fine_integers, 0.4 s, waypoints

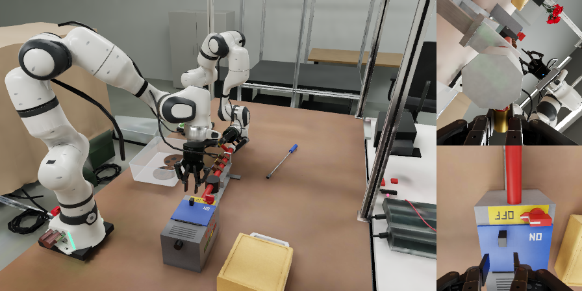R 348 -343 217, 1 -26 -97, 100 6 0, 38. L 284 120 166, -8 -99 12, 65 4 76, 21. Camera 767 -1175 890, -31 83 -47, 94 35 0
34750,-34287,21698,20095,21440,-2695,3764,28379,11972,16583,14112,4552,-6375,2137

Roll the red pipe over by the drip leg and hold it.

34752,-34278,21703,20100,21437,-2686,3786,29228,12073,17255,13643,5871,-7476,35
